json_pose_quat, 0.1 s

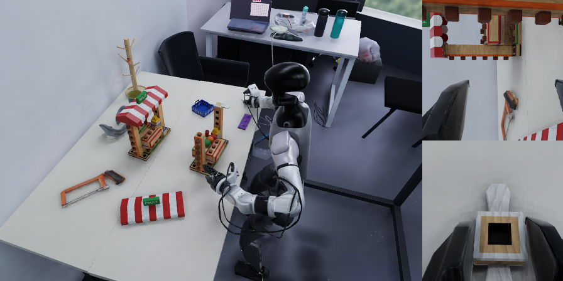R 236 -434 13, 65 -58 -50, -67 -75 0, 31. L 253 192 116, 83 -54 -16, -19 0 -98, 57. Camera 13 864 972, 23 -68 -70, -95 -31 0
{"right": {"position": [0.236, -0.434, 0.013], "rotation": [0.179, 0.809, -0.309, 0.467], "gripper": 0.031}, "left": {"position": [0.253, 0.192, 0.116], "rotation": [0.279, -0.395, 0.651, -0.585], "gripper": 0.057}}

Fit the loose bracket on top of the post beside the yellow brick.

{"right": {"position": [0.236, -0.433, 0.022], "rotation": [0.179, 0.809, -0.308, 0.468], "gripper": 0.020}}
